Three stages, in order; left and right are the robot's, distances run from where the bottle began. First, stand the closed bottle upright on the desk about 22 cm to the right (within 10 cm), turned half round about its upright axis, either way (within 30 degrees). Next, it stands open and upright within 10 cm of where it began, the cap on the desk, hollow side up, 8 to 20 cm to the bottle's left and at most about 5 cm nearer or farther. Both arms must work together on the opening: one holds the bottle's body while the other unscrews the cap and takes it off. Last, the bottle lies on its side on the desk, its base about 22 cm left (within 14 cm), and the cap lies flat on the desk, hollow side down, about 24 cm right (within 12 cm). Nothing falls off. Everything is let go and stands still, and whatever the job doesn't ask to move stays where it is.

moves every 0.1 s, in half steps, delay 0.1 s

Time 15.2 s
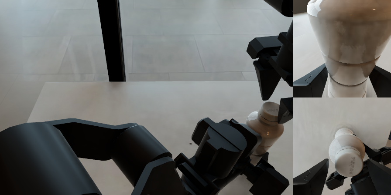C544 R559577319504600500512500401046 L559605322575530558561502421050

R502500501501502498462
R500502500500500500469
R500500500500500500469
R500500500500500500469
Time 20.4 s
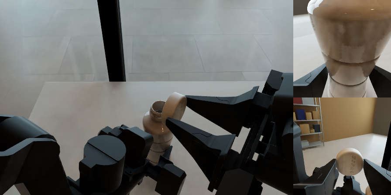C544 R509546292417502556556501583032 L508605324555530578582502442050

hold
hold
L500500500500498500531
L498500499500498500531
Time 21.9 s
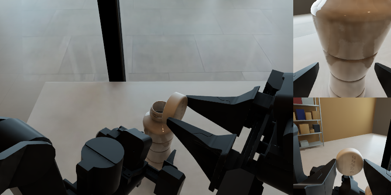C544 R509546292417502556556501583032 L508605323555530578582502442079

L467476452
L471472458498500493500
L481468465494500486500
L497446476483498466500
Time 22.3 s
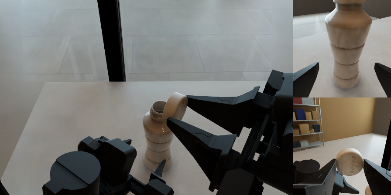C544 R509546292417502556556501583032 L501599314555529578582500442079

L510432480475498451500
L515410478464498434500
L515396471458500426500
L512388462453502423500
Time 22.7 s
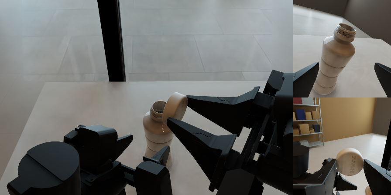C544 R509546292417502556556501583032 L503583309563522574575459448079

L507388456452504425500
L503392451449508428485
L499394448447510429485
L496406444449512436495
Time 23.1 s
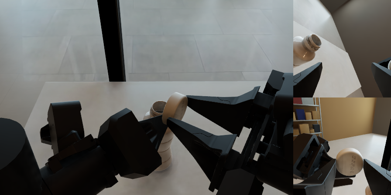C544 R509546292417502556556501583032 L505561300574511566540413470062

L492418443453512444508
L493444456466510460500
L495462469477508474500
L496484486489504488500
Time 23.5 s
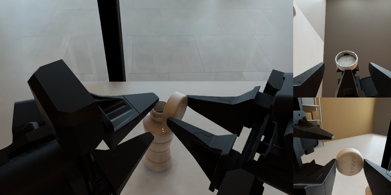C544 R509546292417502556556501583032 L504547290581502559505400496062

L499494496495502494500
hold
hold
hold
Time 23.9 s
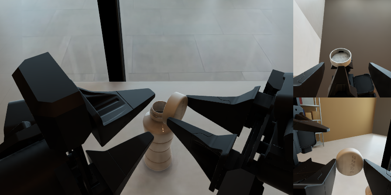C544 R509546292417502556556501583032 L503545289581501558501400499062

hold
L498504499
L497506501
L498510506
L499510510
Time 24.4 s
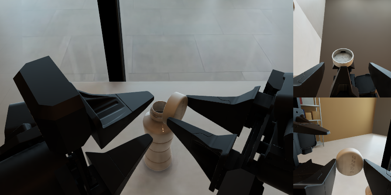C544 R509546292417502556556501583032 L503547289581501558502400499062

L512510516496504499500
L525506520495506496500
L533500521493508496500
L533498521494508494500
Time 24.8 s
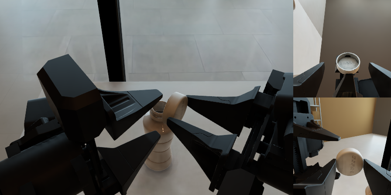C544 R509546292417502556556501583032 L506548293583502556501400502062

L524498516495506496460
L516500509497504497460
L507498504499502497460
L502500501500500500468
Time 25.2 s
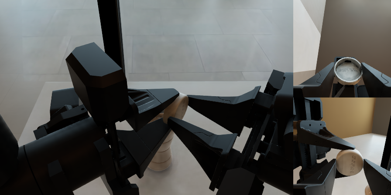C544 R510546292417502556556501583032 L511548295585501553498400505033

L500498500500500500468
L500498500500500500468
hold
hold
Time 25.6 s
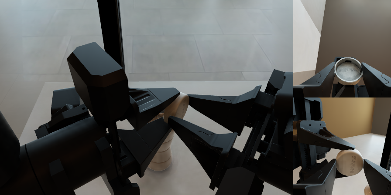C544 R510546292418502557557501582032 L511548296585501553498400506033

R498500499500498500533 L500498500500500500506
R498500499500498500533
R500500500500500500531
R502500501500502500510
hold
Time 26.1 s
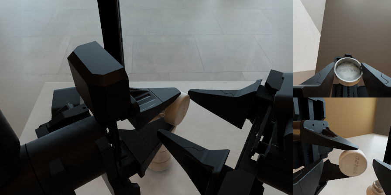C544 R509546292416502555555501584068 L511548295585501553498400506034

hold
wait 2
R503500497
R506498494
R517494484498504499500
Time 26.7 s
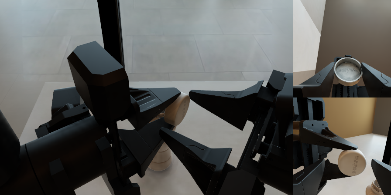C544 R510546291417502556556501583064 L511548295585501553498400506034

R528488477500506500500
R529490475500508500500 L496506507503498503500
R525492479500506500500 L492512512506496506500
R514496488 L477536528516490522500
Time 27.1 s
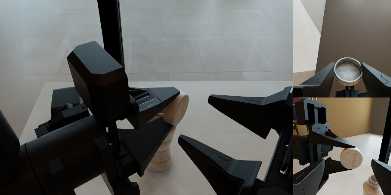C544 R515544287419502559559501581064 L510549296585502553499400505034

R505500497 L464554543525484533500
L444580560535478549500
L433598567539476558500
L426608569540476569500
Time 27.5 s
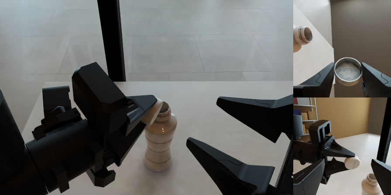C544 R516544286420502560560501580064 L502561306576511564525404487034

L427614566538478573500
L434616559533482575500
L439616555530486578500
L446614546525490581500
